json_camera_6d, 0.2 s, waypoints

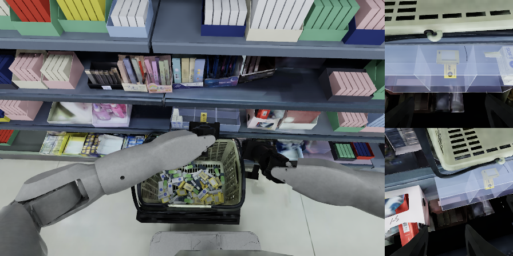R 219 63 742, -13 -25 96, -97 -18 -17, 39. L 50 1 820, 5 -13 99, -100 -6 4, 76. Base. Camera 1260, 0 -50 -87
{"right": {"position": [0.219, 0.063, 0.742], "rotation": [-0.220, 0.952, 0.215, -0.967, -0.184, -0.175], "gripper": 0.039}, "left": {"position": [0.050, 0.001, 0.820], "rotation": [-0.056, 0.989, 0.136, -0.997, -0.062, 0.042], "gripper": 0.076}, "base": [0.000, 0.000, 0.000]}

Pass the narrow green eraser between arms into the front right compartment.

{"right": {"position": [0.219, 0.063, 0.742], "rotation": [-0.219, 0.952, 0.215, -0.967, -0.183, -0.177], "gripper": 0.041}, "left": {"position": [0.044, 0.015, 0.822], "rotation": [-0.047, 0.996, 0.077, -0.998, -0.051, 0.046], "gripper": 0.077}, "base": [0.000, 0.000, 0.000]}
